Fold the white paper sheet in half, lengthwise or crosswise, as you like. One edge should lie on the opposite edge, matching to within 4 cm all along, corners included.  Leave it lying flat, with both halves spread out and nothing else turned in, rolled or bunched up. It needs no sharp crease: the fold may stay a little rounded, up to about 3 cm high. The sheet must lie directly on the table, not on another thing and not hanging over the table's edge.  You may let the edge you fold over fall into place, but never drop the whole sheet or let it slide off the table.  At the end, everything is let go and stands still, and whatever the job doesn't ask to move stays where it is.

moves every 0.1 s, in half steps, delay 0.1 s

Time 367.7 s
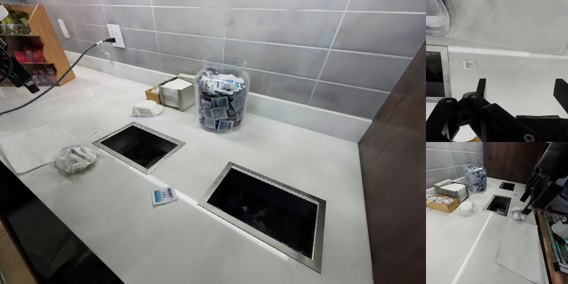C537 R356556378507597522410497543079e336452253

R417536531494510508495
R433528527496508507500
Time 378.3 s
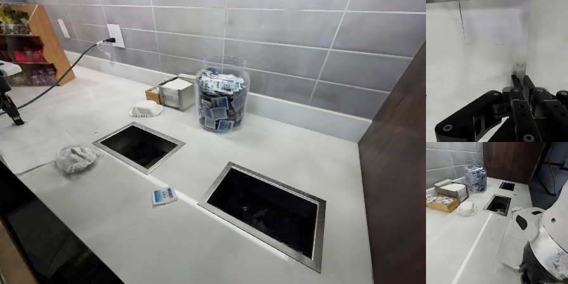C537 R318588386497600498420499560009e346451297

R563368472528500522492
R580400459534500527492
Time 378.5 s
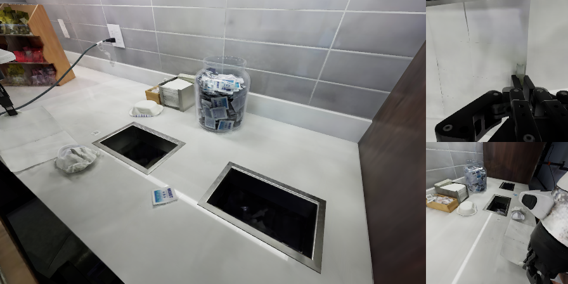C537 R320578385491600501420492560009e342449286

R589424451534500527492
R572450457528500520492
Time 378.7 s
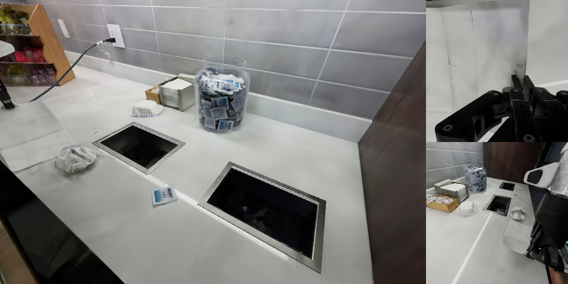C537 R327569382481598510422478559009e340448271

R569466454526500520492
R567476454527500524492
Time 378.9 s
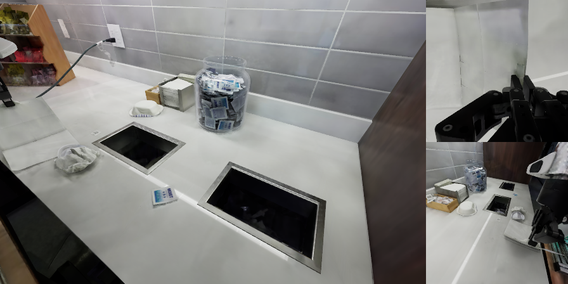C537 R332567378475595516424470557009e340449263

R561482462524500521492
R568488460524500521492
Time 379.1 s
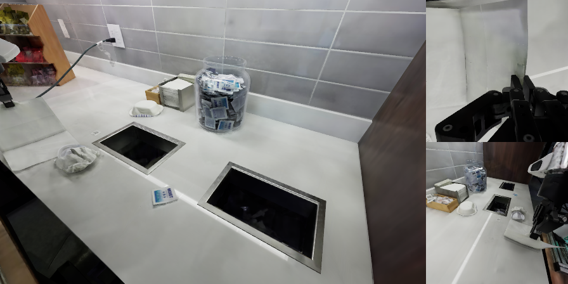C537 R337566374468592521426461555009e342450257

R572494457524500521492
R572496457522500521492
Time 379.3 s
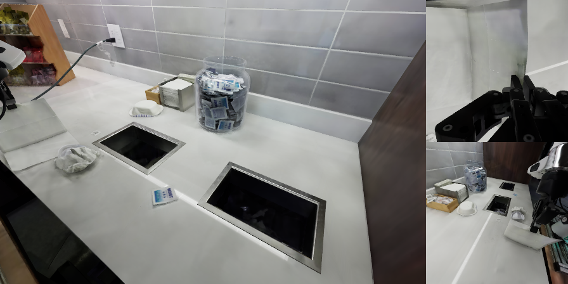C537 R341566371462589526429454553009e343451253

R576506456521502519492
R579512455519502518492
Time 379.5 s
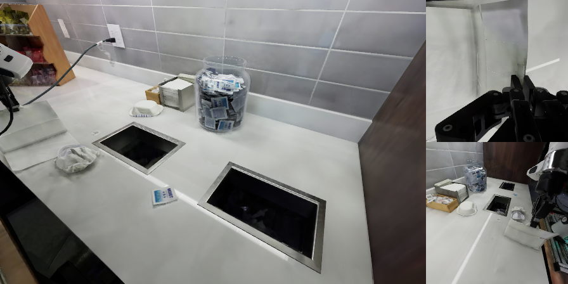C537 R345566368457586529431448551009e345452250

R582518457518502514492
R586528458515502511492
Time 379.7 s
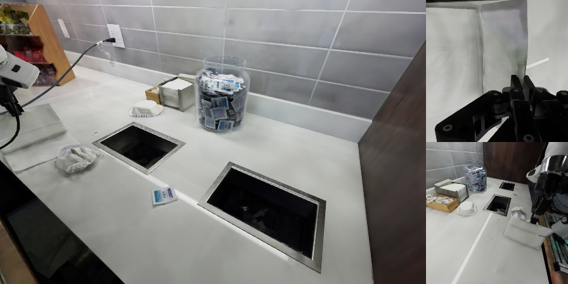C537 R351568364451581533435441548009e347453248

R587536460512504507492e498492525
R585542462507504504492e500486541
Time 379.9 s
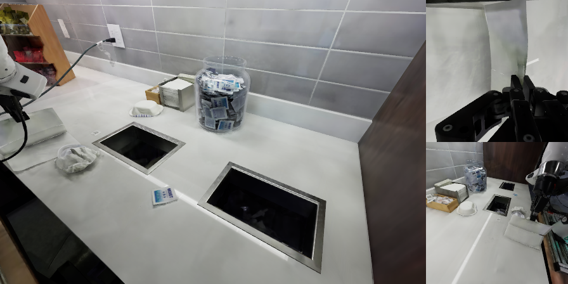C537 R355570360448577537437436545009e347453248

R586554464
R586566464
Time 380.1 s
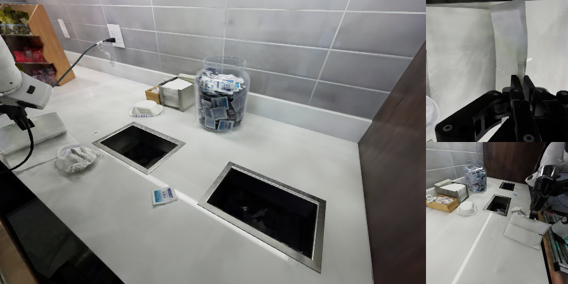C537 R359573357447575539439434544009e348452249

R572556474
R567560479495502495492
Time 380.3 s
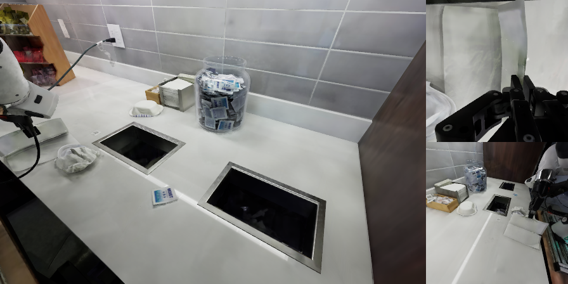C537 R363577354446575539439433543009e349451252

R564560484496502493492
R564556490496504493492
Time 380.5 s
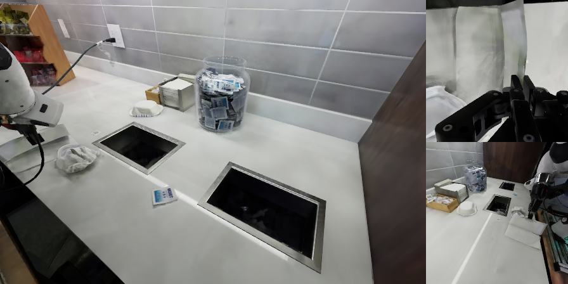C537 R364580352445574539440433543009e351450256

R565554494496504491492
R559544497494504491492
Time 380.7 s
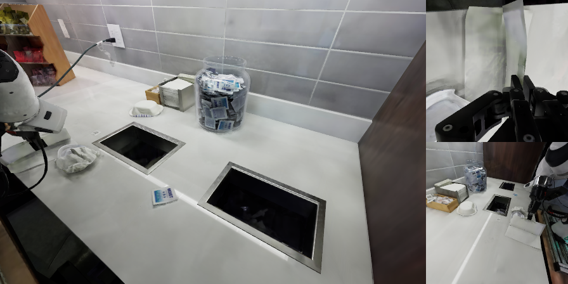C537 R365584351445573539440432543009e353449260

R556536502494504491492
R551526506495504489516
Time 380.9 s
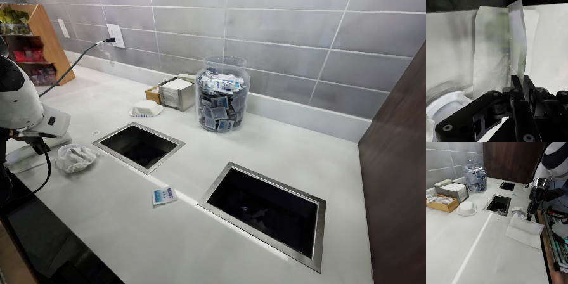C537 R367586350445574539440432543009e354449263

R545520507495504489516
R543516508495504489515
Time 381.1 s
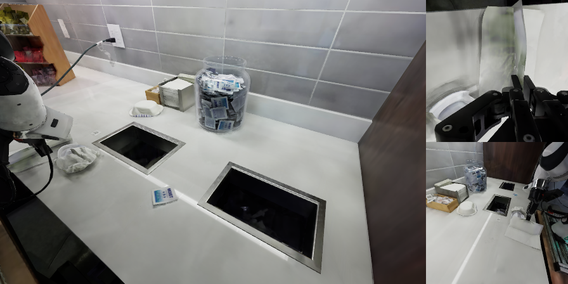C537 R367587350445574539440432543019e355448264

R541512508496504491505
R541512508496504491500
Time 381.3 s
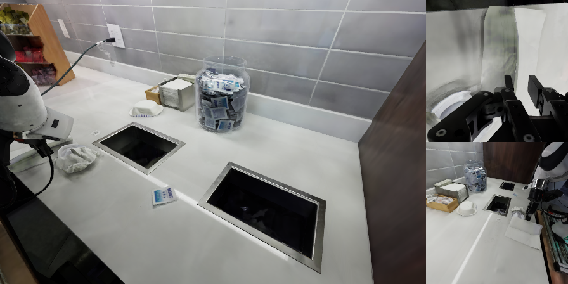C537 R367587350445574539440432543025e355448265

R539512509496504491500
R539512507496504491500
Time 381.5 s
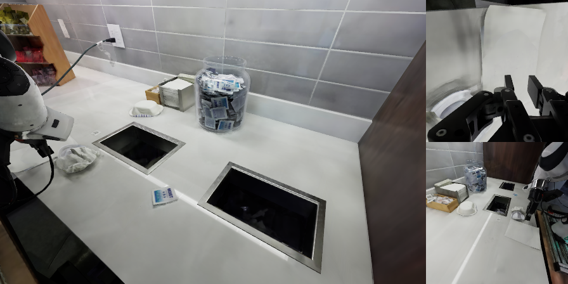C537 R367587350445574539440432543024e355448265

R539512507496502491500
R539512507496502491500
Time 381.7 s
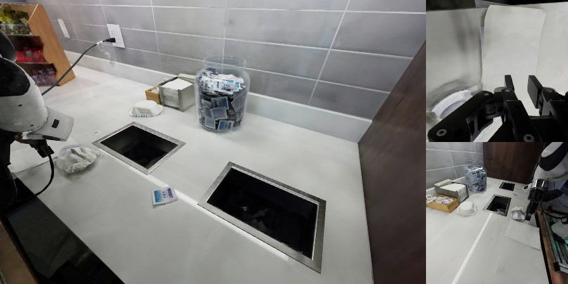C537 R368587350445574539440432543024e355448265

R539510507496504491500
R539510507496504491500
R544496503493504487510
R549482500492504484510
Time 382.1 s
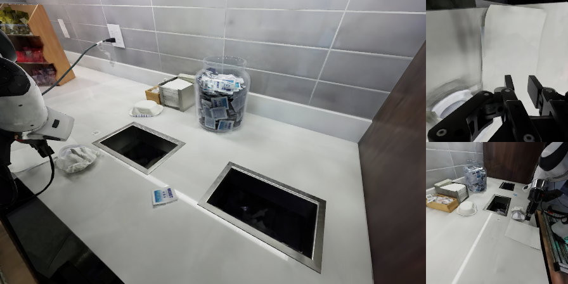C537 R368587350445574539440432543026e355448265

R554450495483504473525
R555420490476504463518
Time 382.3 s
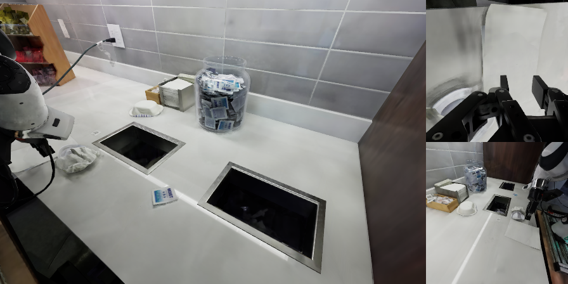C537 R369586350446576537438435544037e353449262

R550388494472506453533e357540383
R543368497470508448524e341554383
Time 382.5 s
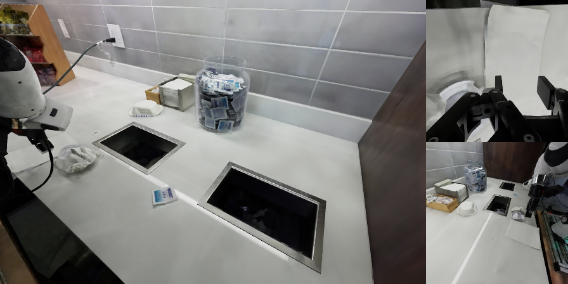C537 R370580349452582530433443547055e347450256

R538376497470510446533
R535392493470510446524
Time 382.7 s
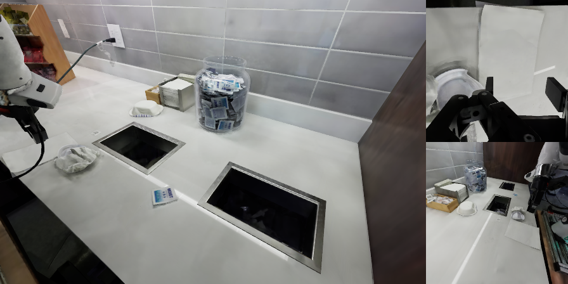C537 R371573350458587526428451549068e340453250

R535428493477510458515
R535460493484510471506
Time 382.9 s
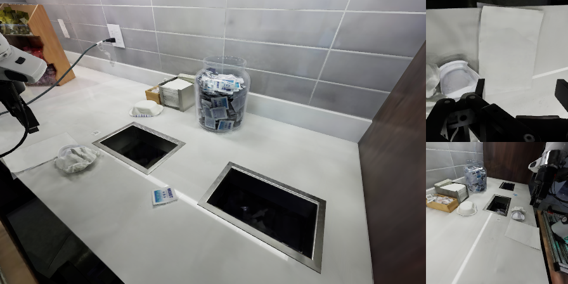C537 R370565350468592521423462551085e331457244

R538482495489510482500
R540494494491510488500
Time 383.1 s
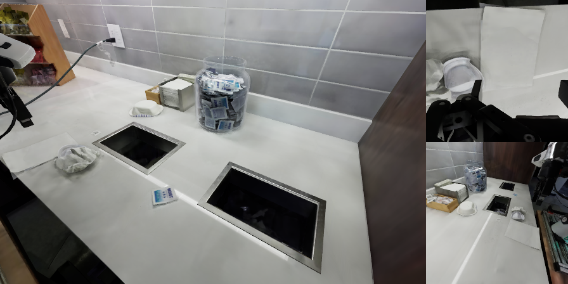C537 R370562350473594519422467553088e328459241

R538496497491508490500
R536496497491508490500
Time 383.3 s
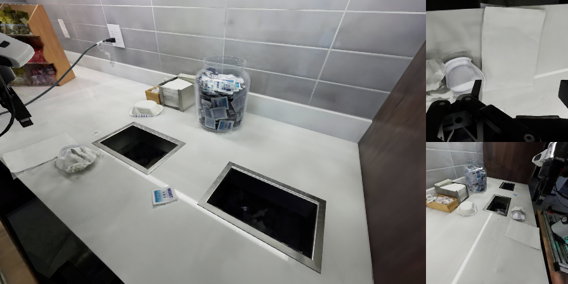C537 R370562349473594519422467553088e327459241

R537496499491508490500
R535496499493506487500
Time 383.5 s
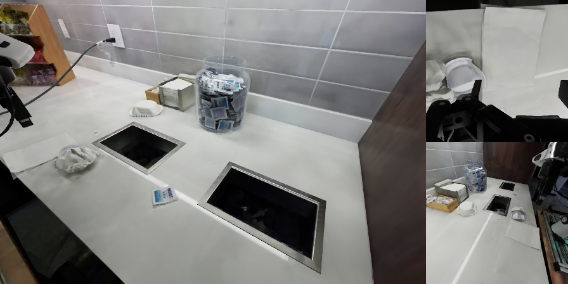C537 R371562349473594519422467554088e327459241

R535496499493506487500
R535496499493506487500
R535496499493506489500
R535496499493506489500
R532494502494506491500
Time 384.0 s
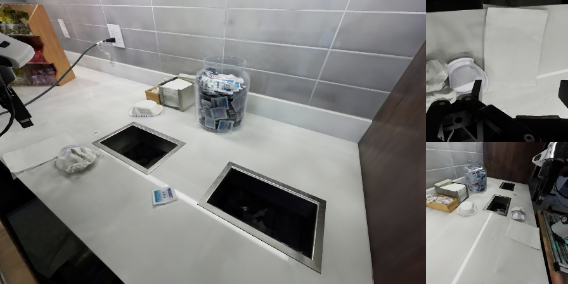C537 R371562348474595518422468554088e327459241

R528494505494506491500
R526494506496506491500
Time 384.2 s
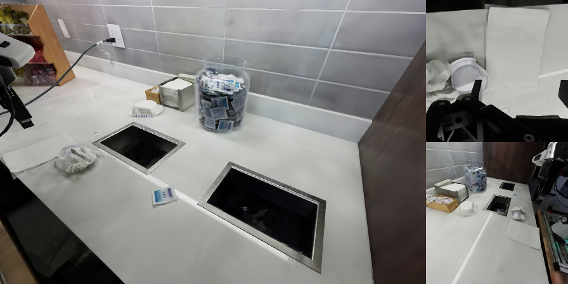C537 R372562348474595518422469554088e327459241

R526494506496504491500
R526494506496504493500
